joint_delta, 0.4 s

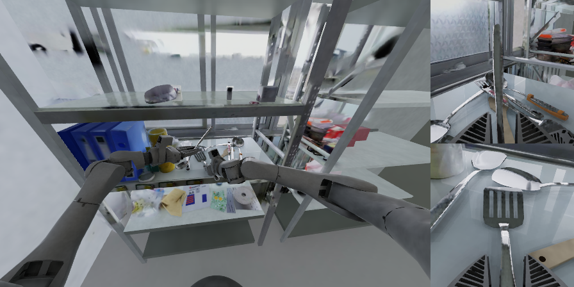R joints 3 -37 -74 -112 83 -31 -50, 653 61 28, 75 34 -57, 46 -89 7, 39. L joints 47 35 -8 -117 -29 40 -43, 630 131 167, 66 -71 -24, -73 -68 1, 27. Base. Camera 51 22 541, 87 -1 -50, 0 -100 1

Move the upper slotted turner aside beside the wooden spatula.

R517438515451484500570501 L500500500500500500500473 B500500500
